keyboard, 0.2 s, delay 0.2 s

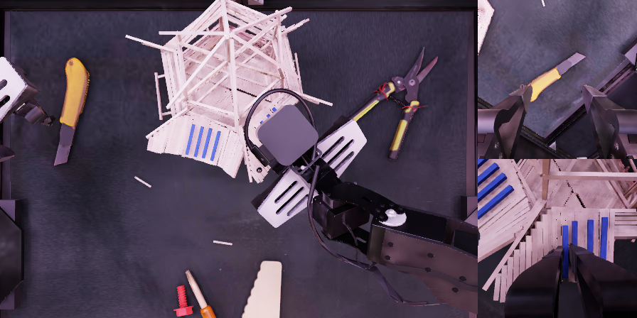R 38 537 35, -44 77 46, 72 -1 70, 2. L -281 503 40, 2 100 -1, -76 1 -65, 56. Camera 698, -1 100 2, 100 1 0

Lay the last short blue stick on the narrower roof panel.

R> x1
